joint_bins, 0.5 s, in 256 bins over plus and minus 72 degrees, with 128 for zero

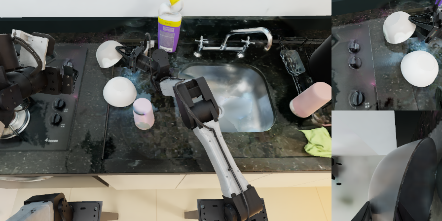R joints 24 167 118 59 -40 100, 578 128 236, 42 90 13, -1 15 -99, 24. L joints 5 67 60 -34 10 9, 346 252 406, 75 -11 -65, -15 -99 -1, 98. Camera -5 -8 870, 45 -6 -89, -2 -100 5

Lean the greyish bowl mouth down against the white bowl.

127 112 118 93 127 109 138 128 128 128 128 128 128 255
